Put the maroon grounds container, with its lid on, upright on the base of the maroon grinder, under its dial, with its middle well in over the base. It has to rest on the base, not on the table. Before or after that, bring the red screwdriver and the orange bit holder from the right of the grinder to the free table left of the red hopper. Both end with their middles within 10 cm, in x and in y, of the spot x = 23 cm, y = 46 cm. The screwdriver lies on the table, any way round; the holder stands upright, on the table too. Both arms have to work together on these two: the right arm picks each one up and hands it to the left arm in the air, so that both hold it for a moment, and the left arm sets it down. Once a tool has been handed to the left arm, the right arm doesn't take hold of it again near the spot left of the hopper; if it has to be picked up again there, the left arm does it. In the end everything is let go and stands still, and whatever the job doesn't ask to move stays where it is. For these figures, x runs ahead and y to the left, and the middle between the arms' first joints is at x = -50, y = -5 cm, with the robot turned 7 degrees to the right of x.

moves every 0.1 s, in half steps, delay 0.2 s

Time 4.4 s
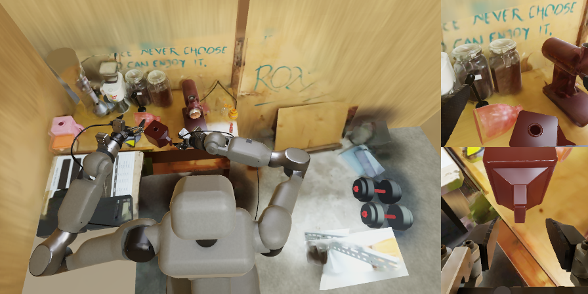C560 R443787420434563540552499586049e581739364 L404734423523527593597500476100e356744270

Re497464509
R503500505
hold
hold
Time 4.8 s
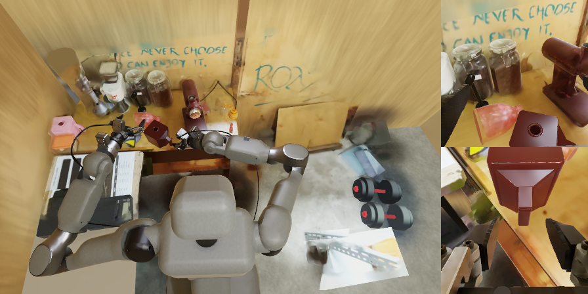C560 R442788420434563540551499586049e579735365 L404734423523527593597500476100e356744270

hold
hold
R486514510
R473526518
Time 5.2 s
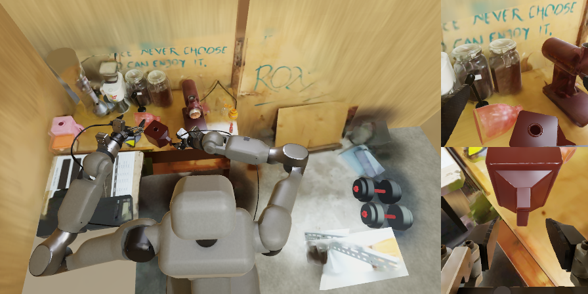C560 R442788420434563540551499586049e578735366 L404734423523527593597500476100e356744270

R468536521e462484519
R474536521e465476518
R482526522
R486516518
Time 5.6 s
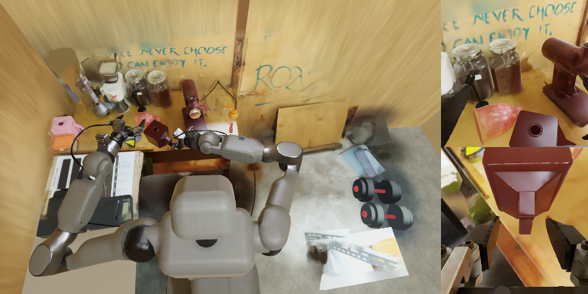C560 R436794423433563540551500586049e573734368 L404734423523527593597500476100e356744270

R487514513
R489514509e482482509
R489514507e482478509
R493508508
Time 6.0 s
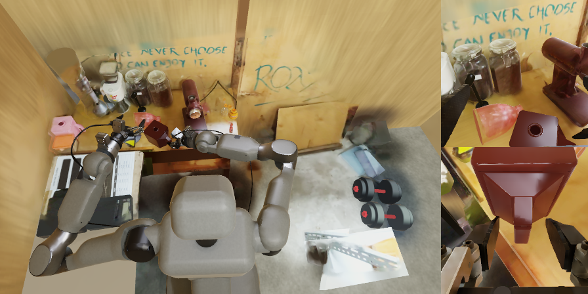C560 R433797426434563540551500586049e569733370 L404734423523527593597500476100e356744270

R492506510
R491508508
R492508506
R496506501e492488504
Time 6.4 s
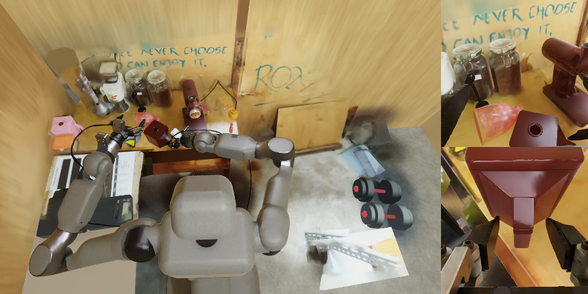C560 R431798427434563540551499586049e566731371 L404734423523527593597500476100e356744270

Re497488503
hold
hold
hold
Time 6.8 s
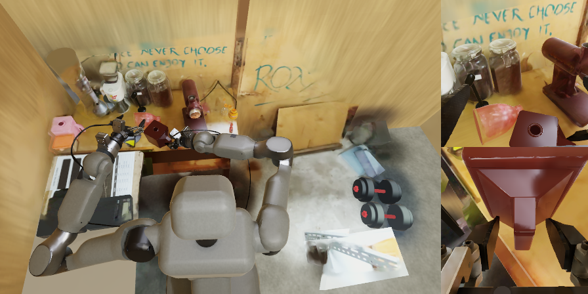C560 R431799427434563540551499586049e565730371 L404734423523527593597500476100e356744270

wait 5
R500500500500500500460
R500500500500500500460
R500500500500500500461
R500500500500500500480
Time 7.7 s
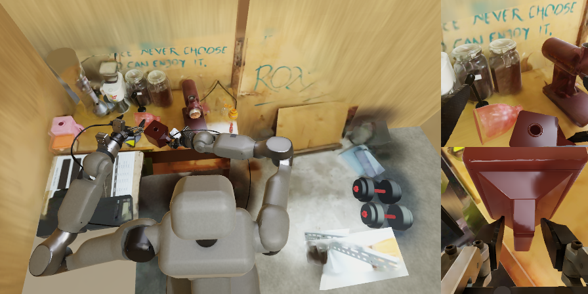C560 R431799427434563540551499586020e565730371 L404734423523527593597500476100e356744270

R500500500500500500485
R500500500500500500485
R500500500500500500485
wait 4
R508474488500504500490
R514448475500508500490
R525450468501520503490
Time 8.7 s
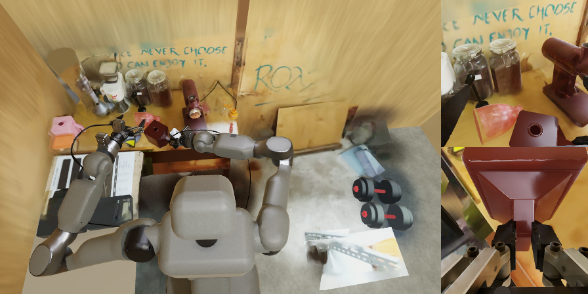C560 R432799427435564541553499585016e566730371 L404734423523527593597500476100e356744270

R532468468501530503490
R536494461497532501490
R534498461497532501490
R537494466499534502490
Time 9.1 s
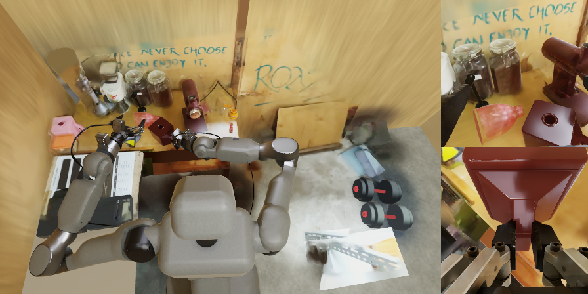C560 R439792422445564554569499573016e570730370 L404734423523527593597500476100e356744270

R537496466499534502490
R537496464499534502490
R535498463499534502490
R547498471499532502490
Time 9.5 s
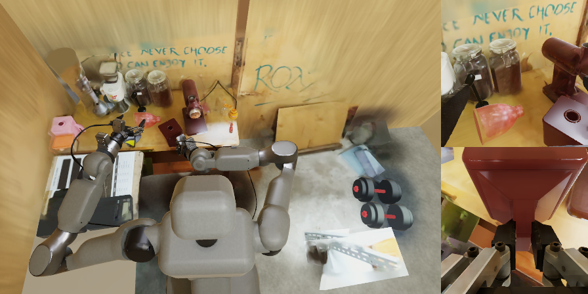C560 R449792417461564567586499552016e569735369 L404734423523527593597500476100e356744270

R560500478499530502490
R544500487499520502490
R542500495499512502490
R550498502500510500490
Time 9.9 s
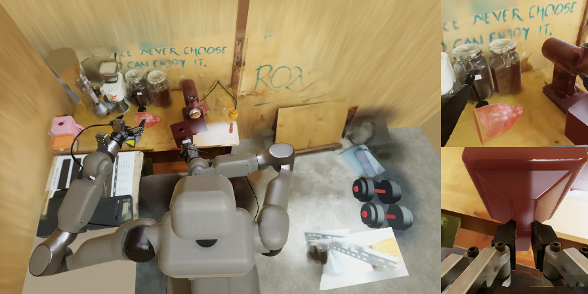C560 R459792414475563573594499533016e569738369 L404734423523527593597500476100e356744270

R557500506500512500490
R537500502499508502490
R529500501e520474498
R526498504500502500490e517468499
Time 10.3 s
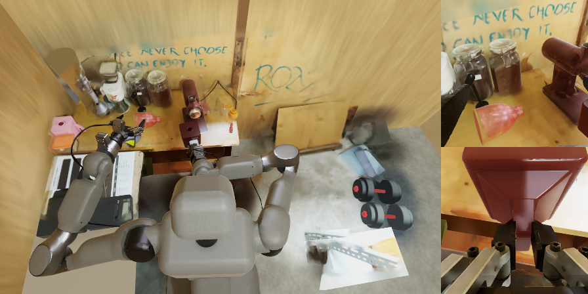C560 R468792414480563575597499526016e573738367 L404734423523527593597500476100e356744270

R525494508
R518496504502502501490
R516498501
R514498502500502500490e506474502
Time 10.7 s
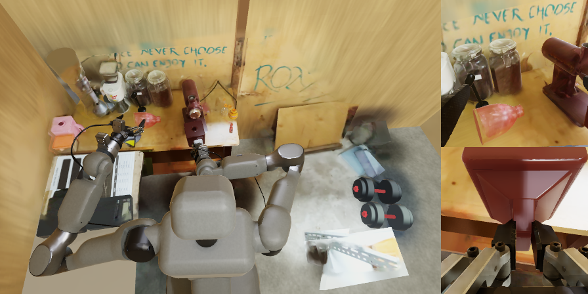C560 R473792415481563575597499525016e577734366 L404734423523527593597500476100e356744270

R514500502e505468504
R513494504
R510496501
R506498502
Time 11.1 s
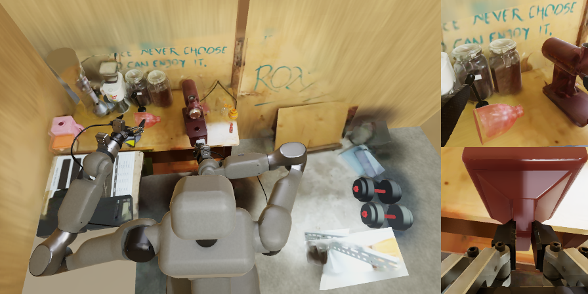C560 R476792416482564575597499524016e578731366 L404734423523527593597500476100e356744270

Re495490503
Re494490504
R500496500
R498496499
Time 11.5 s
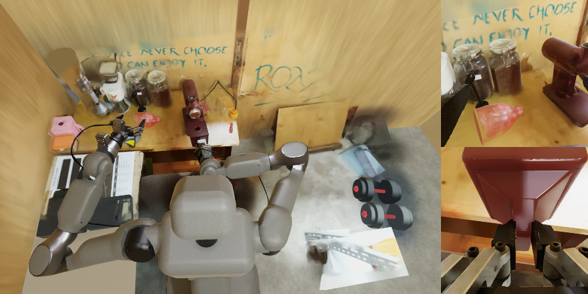C560 R477793416482564575597499523016e579730366 L404734423523527593597500476100e356744270

R498496499
hold
hold
R493502527
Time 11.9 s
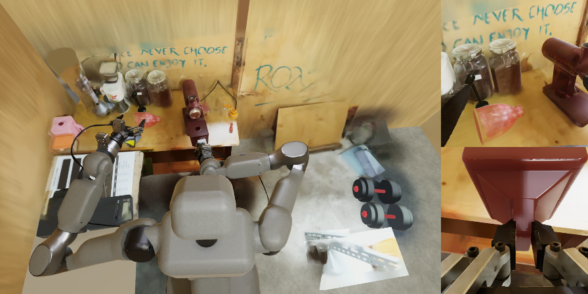C560 R477792416482563575597499524016e579729366 L404734423523527593597500476100e356744270

R486506554
R489504572
R493500567
R496500556
R496500543
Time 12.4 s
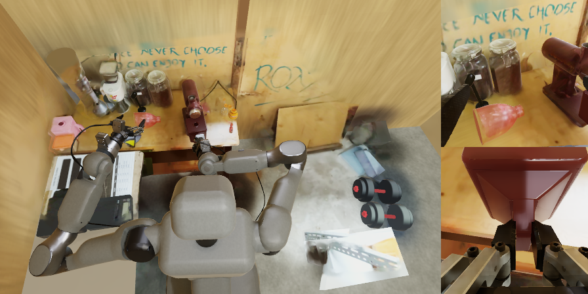C560 R473793426481564575597500524016e577729367 L404734423523527593597500476100e356744270

R497500535
R497500528
R500500525
R499498523
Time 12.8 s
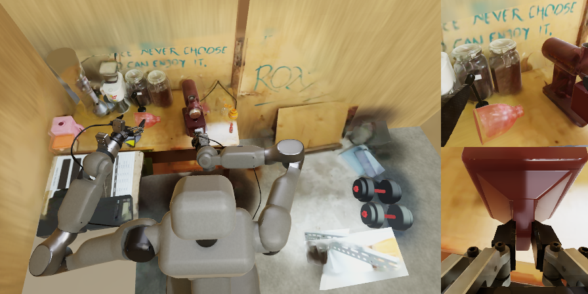C560 R472793433482563575597499524016e575729368 L404734423523527593597500476100e356744270

R499498521
R498498518
R500500519
R499500516
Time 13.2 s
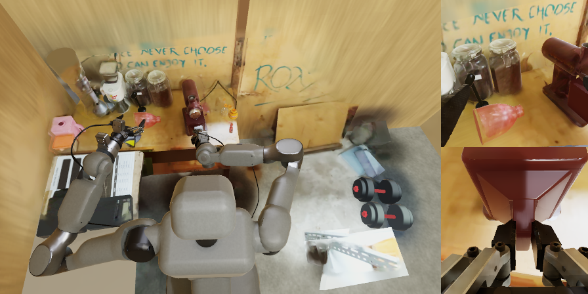C560 R472793436482563575597499524016e574729368 L404734423523527593597500476100e356744270

R501498511
R500498506
R501498504
R501500503
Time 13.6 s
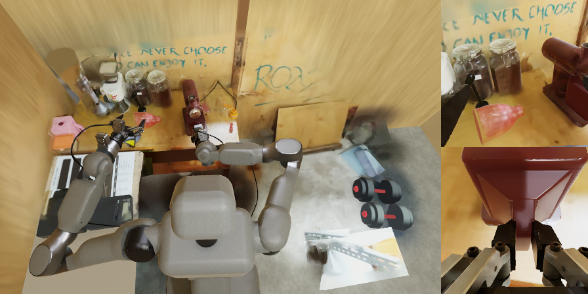C560 R471793438482563575597499524016e573728369 L404734423523527593597500476100e356744270

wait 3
R501500503500502500540
R501500503500502500540
R500500500500502500540
R503502499500500500526
R501502498500500500512
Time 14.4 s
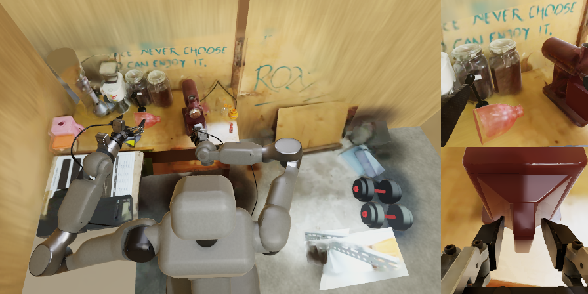C560 R471793438483563576597499523053e573728369 L404734423523527593597500476100e356744270

R503502499500500500505
hold
hold
hold
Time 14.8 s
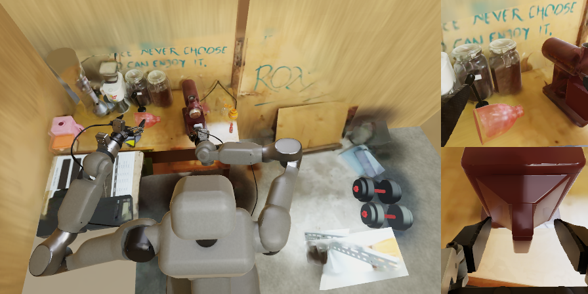C560 R471793438482563576597499523065e574728368 L404734423523527593597500476100e356744270

R505478478
R511454459
R528446467501492503500
R548454482501486503500
R555470493502490501500
R550482502502488501500
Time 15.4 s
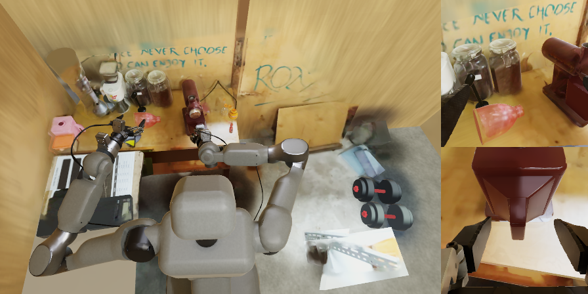C560 R478785433479563575596500527065e582725365 L404734423523527593597500476100e356744270

R558494511502484501500
R571498521503488499500e574506447
R565500521502486501500e567510444
R562502523501484503500
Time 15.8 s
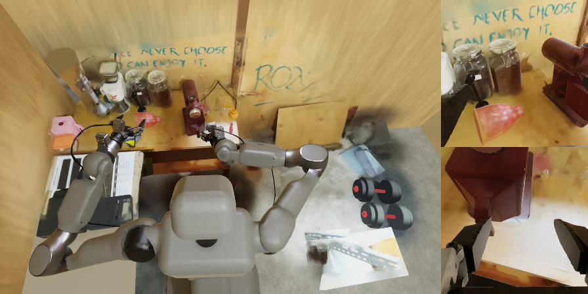C560 R490783435472562574593499536065e597722355 L404734423523527593597500476100e356744270

R567504526500488500500
R565508534500488500500
R562506542502486501500
R568510543503488499500
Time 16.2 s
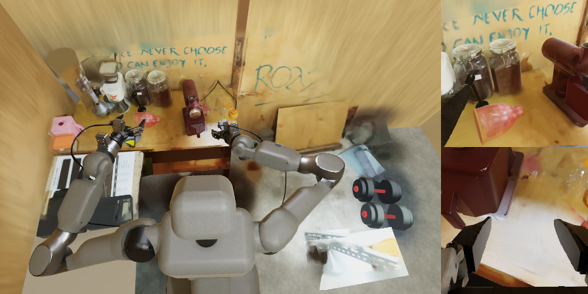C560 R500783439462560570588501548065e608722346 L404734423523527593597500476100e356744270

R562512548503488499500
R558514553502486501500
R558514553502490501500
R559516557502490501500
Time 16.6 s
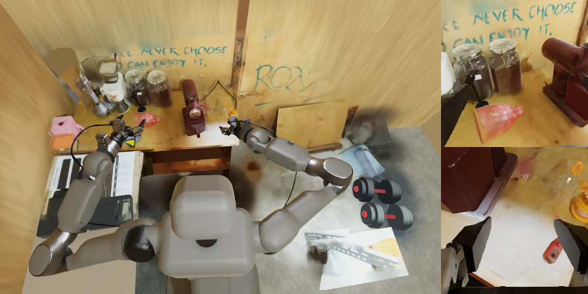C560 R510785447453559566581500558065e612722341 L404734423523527593597500476100e356744270

R551518561502486501500
R553518562500490500500
R552518559502490501500e486516516
R545518555502490501500e484520518
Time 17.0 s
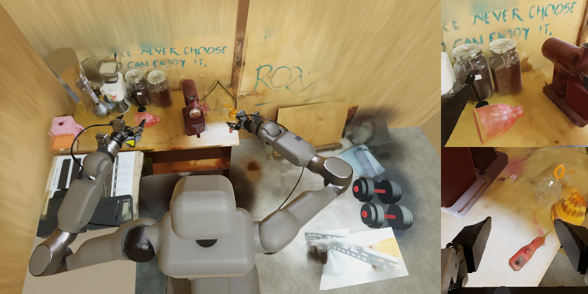C560 R519788458446558561576500566065e611722341 L404734423523527593597500476100e356744270

R546520551500492500500
R534512538
R529510533502496501500
R522512524
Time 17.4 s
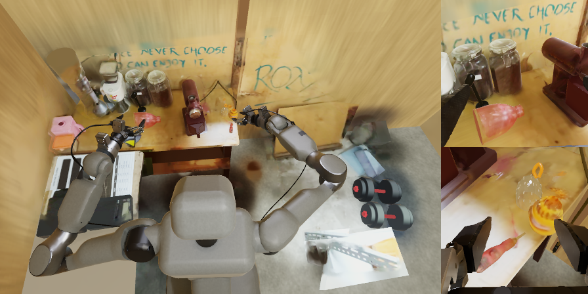C560 R526791467442557558571500571065e608724345 L404734423523527593597500476100e356744270

R522514522501496498500
R517508518
R516508516500498500500
R513508513
